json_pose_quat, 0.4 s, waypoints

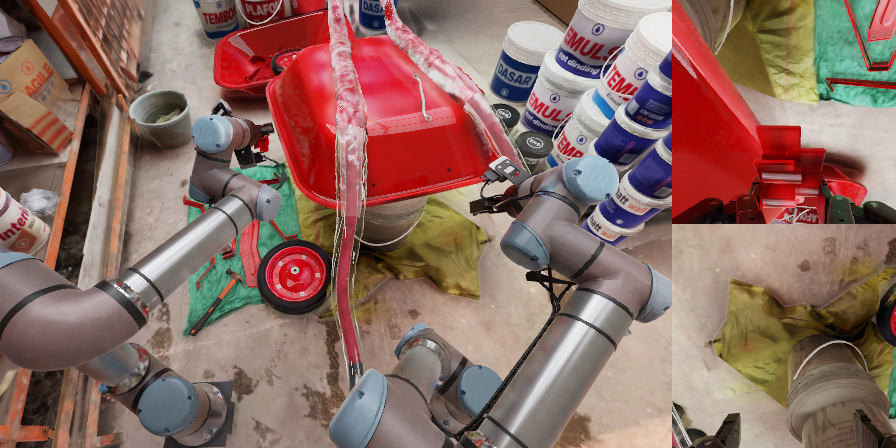R 375 -413 609, 47 3 -88, -3 100 2, 87. L 686 179 595, 75 -14 -64, -2 97 -24, 44. Camera -102 -20 1275, 56 -2 -83, -3 -100 0
{"right": {"position": [0.375, -0.413, 0.609], "rotation": [0.242, -0.012, 0.970, 0.013], "gripper": 0.087}, "left": {"position": [0.686, 0.179, 0.595], "rotation": [0.409, -0.061, 0.904, -0.107], "gripper": 0.044}}

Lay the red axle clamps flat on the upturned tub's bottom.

{"left": {"position": [0.669, 0.052, 0.760], "rotation": [0.416, 0.025, 0.903, -0.107], "gripper": 0.004}}
